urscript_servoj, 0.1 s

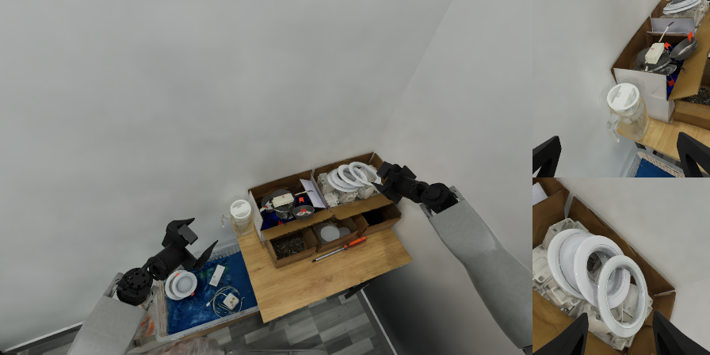R joints -4 -37 15 86 10 -10 30, 641 -314 290, 73 36 -58, 67 -56 49, 51. L joints -28 30 -2 -111 2 5 25, 442 231 310, 76 -52 -40, -63 -73 -25, 89. Torso joints -30. Base. Camera 158 57 998, 56 0 -83, 0 -100 0
servoj([-0.0719, -0.6395, 0.2630, 1.4985, 0.1679, -0.1783, 0.5164]) # right
rq_move(111) # right
servoj([-0.4835, 0.5224, -0.0337, -1.9329, 0.0267, 0.0928, 0.4284]) # left
rq_move(3) # left
set_torso([-0.030])
set_base([0.000, 0.000, 0.0000])

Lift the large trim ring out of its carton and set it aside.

servoj([-0.1269, -0.6885, 0.3168, 1.4685, 0.2109, -0.1234, 0.5949]) # right
rq_move(124) # right
servoj([-0.4948, 0.5483, -0.0335, -1.9286, 0.0272, 0.0281, 0.4607]) # left
